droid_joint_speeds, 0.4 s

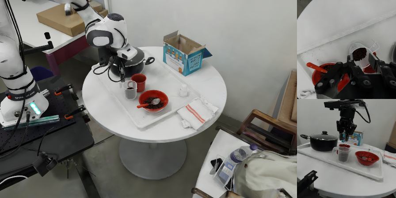R joints -8 8 -4 -146 7 155 2, 455 -83 161, 3 7 -100, 34 94 7, 37. Camera 105 -928 855, 38 62 -69, 85 -52 0

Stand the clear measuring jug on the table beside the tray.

[-0.05, 0.19, 0.02, 0.14, 0.09, 0.04, -0.07, 0.55]
